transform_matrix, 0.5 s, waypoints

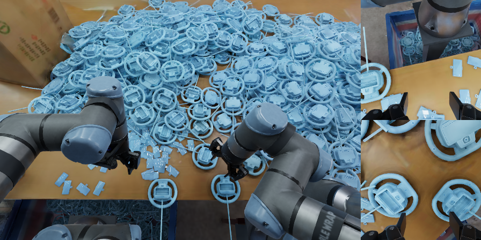R 233 -138 76, -12 17 -98, -82 -58 0, 69. L 217 197 112, -38 9 -92, 23 97 0, 66. Camera 78 -1 750, 45 0 -89, 0 -100 0
right matrix: 0.563 -0.817 -0.120 0.233 -0.799 -0.576 0.173 -0.138 -0.211 -0.001 -0.978 0.076; gripper: 0.069
left matrix: -0.895 0.229 -0.382 0.217 0.211 0.973 0.090 0.197 0.392 0.000 -0.920 0.112; gripper: 0.066

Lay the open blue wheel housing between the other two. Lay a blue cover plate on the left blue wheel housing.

right matrix: -0.054 -0.998 0.020 0.251 -0.934 0.057 0.353 -0.130 -0.354 0.000 -0.935 0.070; gripper: 0.068
left matrix: -0.845 0.406 -0.347 0.235 0.377 0.914 0.150 0.243 0.378 -0.004 -0.926 0.084
